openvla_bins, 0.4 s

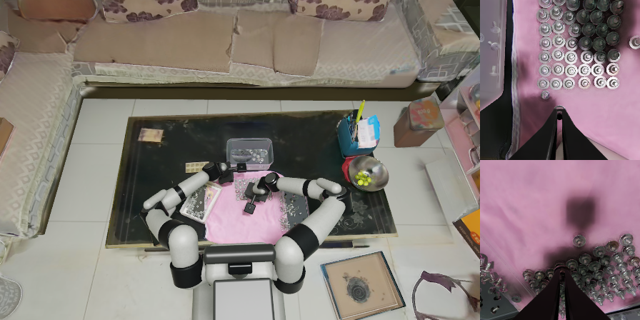R 77 187 1351, -1 50 87, -92 -35 19, 4. L -43 95 1400, 34 42 84, 10 87 -48, 5. Camera 1345, 1 -49 -87

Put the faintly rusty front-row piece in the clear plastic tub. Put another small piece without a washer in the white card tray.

129 83 135 132 142 158 0 105 141 113 128 128 128 0
